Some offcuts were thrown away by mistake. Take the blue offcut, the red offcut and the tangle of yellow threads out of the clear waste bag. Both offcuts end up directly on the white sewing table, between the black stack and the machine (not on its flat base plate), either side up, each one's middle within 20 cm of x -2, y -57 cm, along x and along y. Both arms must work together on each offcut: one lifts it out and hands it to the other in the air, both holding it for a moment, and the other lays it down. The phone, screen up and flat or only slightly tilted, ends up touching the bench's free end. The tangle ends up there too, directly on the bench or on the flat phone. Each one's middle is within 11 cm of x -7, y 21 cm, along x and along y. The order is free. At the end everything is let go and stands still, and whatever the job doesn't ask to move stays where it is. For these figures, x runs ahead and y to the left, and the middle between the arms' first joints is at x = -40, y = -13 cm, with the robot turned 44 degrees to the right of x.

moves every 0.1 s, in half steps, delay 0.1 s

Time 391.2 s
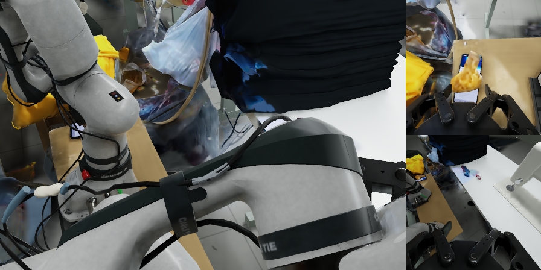C541 R557633339512584553597500478090e434607293 L407729524532594510535499406089e411572453

L490440495
L490424495
L492416494
L494408496
L494408494
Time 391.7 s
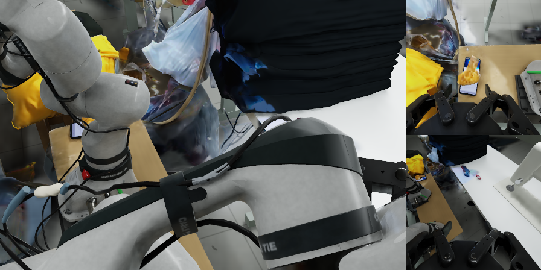C541 R557633339512584553597500478090e434607293 L404710524532594511535499406089e417573431

L498446496
L498484496
L502510498
L502504502
hold
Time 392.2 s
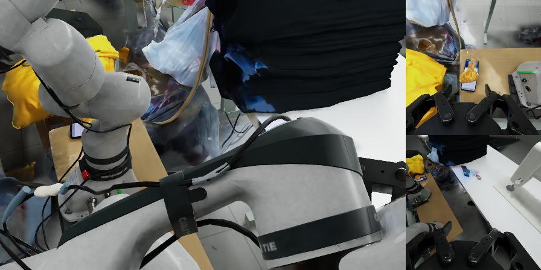C541 R557633339512584553597500478090e434607293 L404701523532594510535498406089e421576420

hold
hold
hold
hold
hold
